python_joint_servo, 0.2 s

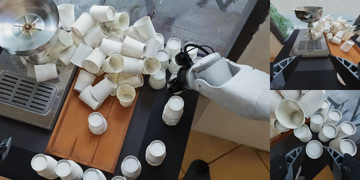R joints -4 -48 -23 -86 101 37 -14, 520 -141 58, 36 23 -90, 54 -84 0, 44. L joints 102 -73 -140 -114 18 38 -83, 352 398 152, 74 -32 -59, -39 -92 2, 80. Camera 114 24 1061, 36 -2 -93, -6 -100 0
right.servo_j([-0.065, -0.831, -0.396, -1.493, 1.766, 0.648, -0.245])
right.gripper.move(0.044)
left.servo_j([1.780, -1.283, -2.442, -1.985, 0.315, 0.660, -1.451])
left.gripper.move(0.080)

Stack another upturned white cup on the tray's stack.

right.servo_j([0.030, -0.781, -0.356, -1.569, 1.826, 0.734, -0.284])
right.gripper.move(0.043)
